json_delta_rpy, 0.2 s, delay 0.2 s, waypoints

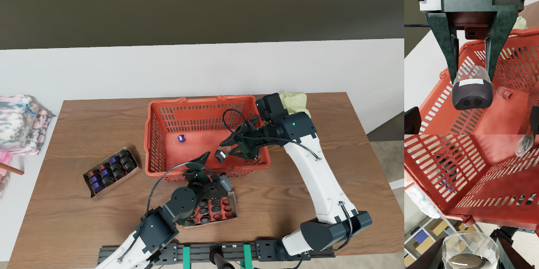R 307 -33 313, 3 73 -68, -55 -56 -62, 40. L 246 11 325, 79 -59 -19, -56 -55 -62, 88. Camera 46 59 916, 46 -2 -89, -3 -100 0

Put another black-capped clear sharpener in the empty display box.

{"right": {"position": {"x": 0.2, "y": -0.6, "z": -0.3}, "rotation": {"roll": 0.1, "pitch": -0.3, "yaw": 0.4}, "grip": 0.39}, "left": {"position": {"x": 19.1, "y": -13.3, "z": -2.8}, "rotation": {"roll": 0.0, "pitch": -0.3, "yaw": 0.0}}}
